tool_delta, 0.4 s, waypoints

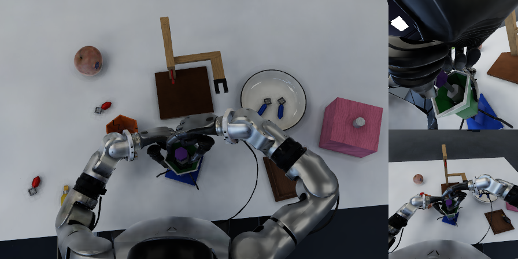R -27 785 150, -32 71 -63, 89 -1 -46, 41, tips -14 -71 138, -14 -125 135, 0 -77 86, 15 -79 83, 27 -83 74. L -35 865 156, 60 50 -63, 73 -1 69, 53, tips -4 65 135, -6 132 132, 6 81 79, 21 84 75, 35 84 71. Camera 956, 0 97 26, 100 0 0

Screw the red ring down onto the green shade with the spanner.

R499500493460499457504t500500500i500500500 L500501500501501500491t500500500i500500500m500500500r500500500
